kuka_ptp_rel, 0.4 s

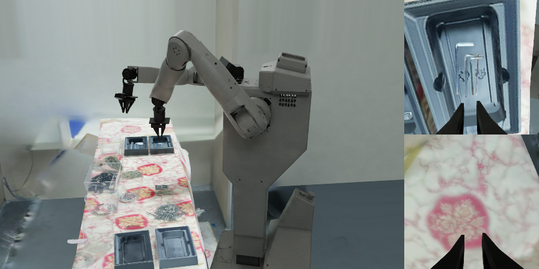R joints -96 -43 90 68 -13 -33 83, 752 -253 127, 12 19 -97, 98 -15 9, 18. L joints -38 178 35 -108 116 35 22, 487 -56 68, 2 -10 -99, -98 -21 0, 13. Torso joints -518. Base. Head 22 56. Camera -176 2013 866, 20 -92 -34, -98 -21 0

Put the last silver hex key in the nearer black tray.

L: PTP_REL {A1 4.58, A2 -3.79, A3 -2.65, A4 -4.16, A5 1.40, A6 2.23, A7 0.09}
L: GRIP(20.5)
